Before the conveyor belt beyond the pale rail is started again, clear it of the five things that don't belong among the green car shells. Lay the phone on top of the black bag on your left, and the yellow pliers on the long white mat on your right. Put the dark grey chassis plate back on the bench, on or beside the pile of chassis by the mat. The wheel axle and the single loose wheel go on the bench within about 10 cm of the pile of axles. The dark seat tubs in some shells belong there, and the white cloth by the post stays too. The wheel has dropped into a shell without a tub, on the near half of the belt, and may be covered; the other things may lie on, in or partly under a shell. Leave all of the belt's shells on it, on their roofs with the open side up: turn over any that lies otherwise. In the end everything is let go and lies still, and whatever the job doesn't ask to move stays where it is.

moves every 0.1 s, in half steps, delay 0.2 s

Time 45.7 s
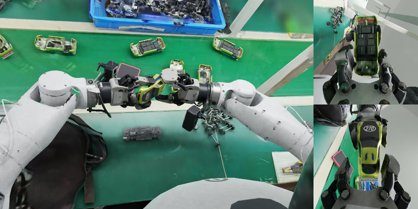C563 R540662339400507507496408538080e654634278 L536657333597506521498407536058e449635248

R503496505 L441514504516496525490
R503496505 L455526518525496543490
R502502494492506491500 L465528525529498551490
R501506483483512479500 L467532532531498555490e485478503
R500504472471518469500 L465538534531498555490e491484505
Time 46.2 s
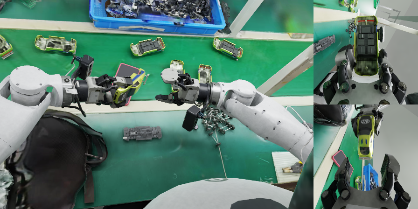C563 R540662339401509508495408540080e655633278 L521661334593526526520405524058e441629245

R499500469463524463500 L466538537530498552490
R498502473460522463500 L460544537531500555490
R501508480457522464500 L459550536531502555490
R502518488456520465500 L453554537531502555490
R497522490456516468500 L450558537529502556490
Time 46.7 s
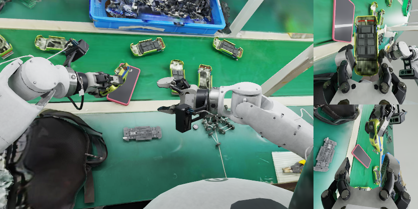C563 R541667333412545518479431570080e660630276 L511673343570559540565424499058e438624247

R498538493459516465500 L445562538529502554490
R499546494461516462500 L442564538532502553490
R499560482464516456495 L440568537533500552490e514520501
R498566473466516450495 L444568532531500550490e518526499
R492566458474516452495e429494548 L457570522523498541490
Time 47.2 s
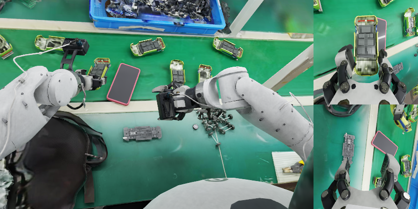C563 R542679330437577506476473593080e649632284 L496689354536572560593469481058e439623249

R490560451483516454500 L470566515518500535490
R492548453490510464500 L485554506509500520490
R488534460496508476500 L494548498501500506490
R495518478499506489500e482490514 L496526499499500502521
R495506491e496486512 L497510498499500502521
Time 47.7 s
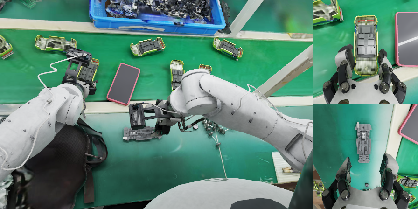C563 R542694319471596497485498599075e634633293 L488703360515567572598501478058e444628250

R502498504 L500502500502500501517
hold
L500504497
L498504496
L498504499
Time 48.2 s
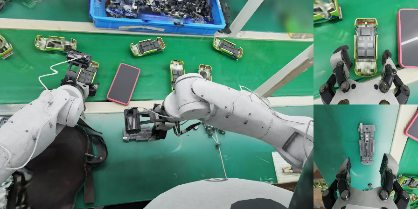C563 R541696317474597497486499599075e632632294 L488705360515567573598502479077e444629250

L498502499
L496502499
L494472485
L491442473
L506442479493504502500
Re504472518 L524454489485506503500
Re504466521 L572482519467508510510
R505500507 L607510542452510516510e601510624
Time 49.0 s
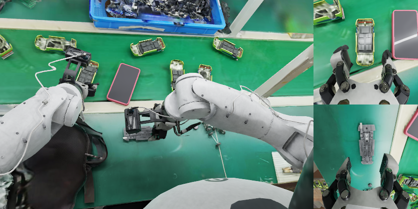C563 R541696317474597497487500599075e632631295 L489697355515571569597502477077e442625251

L630504545450508514527e635502635
L620498532449500513523
Re500480513 L591496521464500510517
Re500476516 L566496514481502508506
R503498505 L525504504491500505500
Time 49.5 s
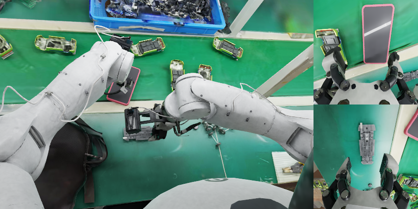C563 R541696317474597497487500599075e633627297 L516697360509594532596501471107e466624275

L508502503
L492502501
L494502501
L497502500
L497502500
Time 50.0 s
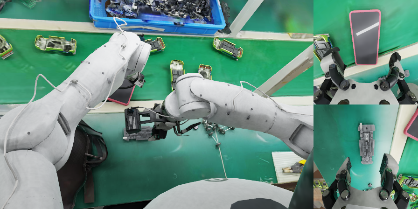C563 R541696317474597497487499599075e633624299 L522697361507596526596501471111e476621281

L496502502
L496502502
L497500500
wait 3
L497502500
R494524501 L498524503
R490546500 L501546506500496500500
R489556494 L503558502
R489550494 L502554501
R491542495 L499544502
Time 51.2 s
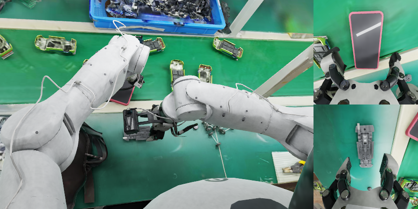C563 R540701318474597498487499599075e631626298 L522702363507596527596501472111e479622281

R494536495 L499538502
R497520495498498499460 L500524500500498500460
R497506495498498499460 L500510497500498500460
R495500496500498500460 L498504499500500500460
R497500498500500500460 L500502497500500500460
